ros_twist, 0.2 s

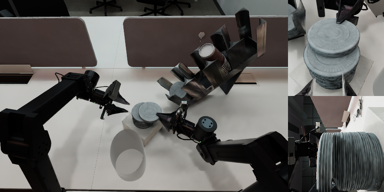R 317 -54 162, 46 89 0, 0 0 -100, 12. L 351 84 174, -12 -90 -41, -99 13 0, 35. Camera -16 -3 733, 61 2 -80, 1 -100 -1

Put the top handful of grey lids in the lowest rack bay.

right_twist: {linear: {x: -0.004, y: -0.013, z: 0.033}, angular: {x: -0.04, y: -0.02, z: -0.03}}
right_gripper: {position: 0.000}
left_twist: {linear: {x: 0.000, y: 0.000, z: 0.000}, angular: {x: 0.00, y: 0.00, z: 0.00}}
left_gripper: {position: 0.034}
